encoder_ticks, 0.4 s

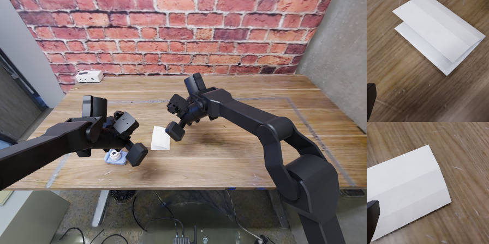R joints 26 138 119 -33 -23 -31, 514 75 94, 33 60 -73, 90 -44 5, 85. L joints 2 99 64 -22 23 42, 424 200 99, 52 -37 -77, -69 -72 -12, 86. Camera 83 35 547, 69 0 -72, -1 -100 -1
2343,3616,3397,1670,1783,1692,85,2072,3175,2780,1798,2309,2522,86

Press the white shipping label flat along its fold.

done
